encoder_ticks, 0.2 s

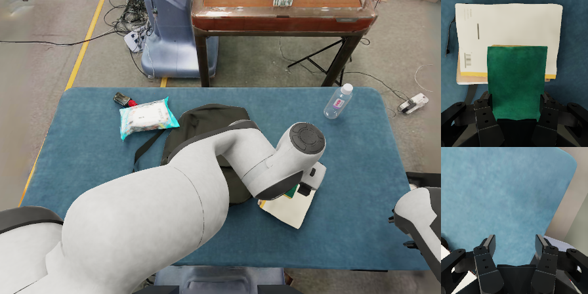R joints -55 -21 11 -159 6 138 -25, 261 -510 174, 0 0 -100, -93 -36 0, 55. L joints -26 23 -23 -114 15 138 18, 422 -200 129, 5 -2 -100, -86 50 -5, 54. Camera 215 -40 855, 40 2 -91, 0 -100 -2
1420,1806,2169,237,2114,3617,1758,55,1758,2312,1789,746,2217,3616,2255,54

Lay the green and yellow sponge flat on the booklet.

1420,1806,2169,237,2114,3617,1758,55,1720,2365,1800,790,2245,3640,2196,14
